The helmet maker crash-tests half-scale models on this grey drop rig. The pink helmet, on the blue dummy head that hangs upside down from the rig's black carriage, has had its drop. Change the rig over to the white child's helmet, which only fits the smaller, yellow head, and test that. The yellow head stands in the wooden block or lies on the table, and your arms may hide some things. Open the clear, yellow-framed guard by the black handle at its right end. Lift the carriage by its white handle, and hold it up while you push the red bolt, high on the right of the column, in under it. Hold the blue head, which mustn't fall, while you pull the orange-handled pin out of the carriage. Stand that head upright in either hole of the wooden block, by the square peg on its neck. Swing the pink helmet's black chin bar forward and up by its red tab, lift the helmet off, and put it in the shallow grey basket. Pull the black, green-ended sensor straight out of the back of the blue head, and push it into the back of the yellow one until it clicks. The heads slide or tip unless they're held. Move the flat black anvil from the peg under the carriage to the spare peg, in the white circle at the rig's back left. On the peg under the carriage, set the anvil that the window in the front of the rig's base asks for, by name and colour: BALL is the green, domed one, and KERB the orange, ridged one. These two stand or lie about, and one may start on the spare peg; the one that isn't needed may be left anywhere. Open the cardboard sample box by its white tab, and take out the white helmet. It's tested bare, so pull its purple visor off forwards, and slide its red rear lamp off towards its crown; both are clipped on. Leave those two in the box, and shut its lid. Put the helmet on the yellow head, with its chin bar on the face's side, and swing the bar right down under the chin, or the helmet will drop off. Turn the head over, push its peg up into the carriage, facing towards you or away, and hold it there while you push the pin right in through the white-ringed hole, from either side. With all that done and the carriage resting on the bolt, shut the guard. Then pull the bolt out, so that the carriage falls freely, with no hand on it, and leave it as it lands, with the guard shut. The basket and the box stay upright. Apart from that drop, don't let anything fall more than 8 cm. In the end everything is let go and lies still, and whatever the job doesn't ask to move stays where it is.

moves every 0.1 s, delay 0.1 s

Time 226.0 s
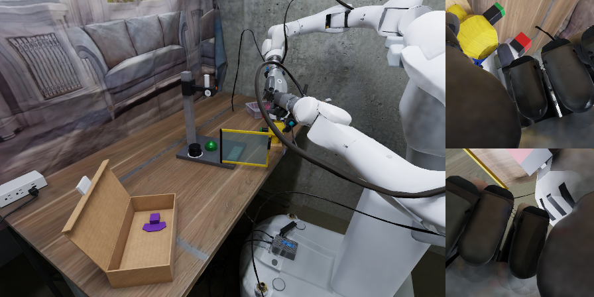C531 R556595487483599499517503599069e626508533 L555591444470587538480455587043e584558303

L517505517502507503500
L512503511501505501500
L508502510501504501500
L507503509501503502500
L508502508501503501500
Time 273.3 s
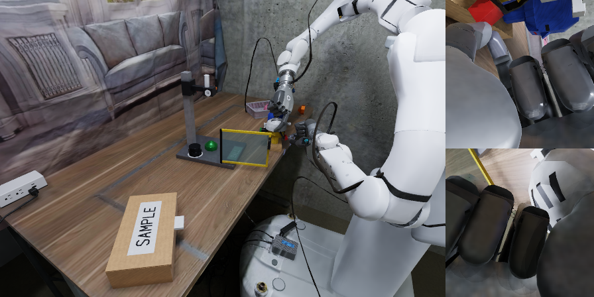C531 R555608482452587507515500599069e634495533 L574625478424536554542463583000e581581333

L492504501
L493502500
L492502500
L490503501
L489503501
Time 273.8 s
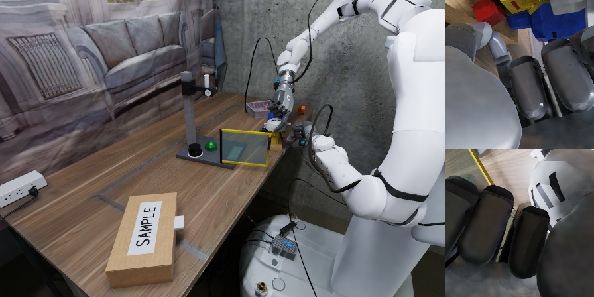C531 R555608482452587507515500599069e634495533 L572627479424537554542464583000e580581333

L492502500
L495500500
L496500500
L496500500
L496500500
L497499500
L497499500
L498499500
L498499500
L498499500
L498499500
hold
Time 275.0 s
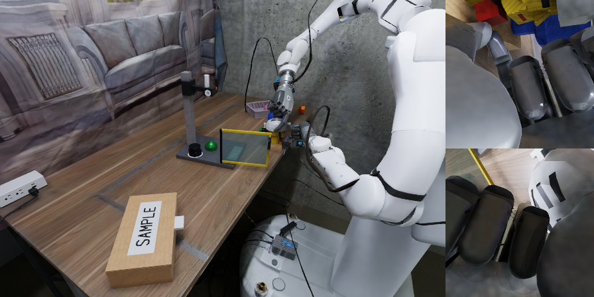C531 R554608482452587507515500599069e634495533 L570628479424536554542464583000e579581334

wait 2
L498500500
L496500500
L495500501
L494500501
L495500500
L495500500
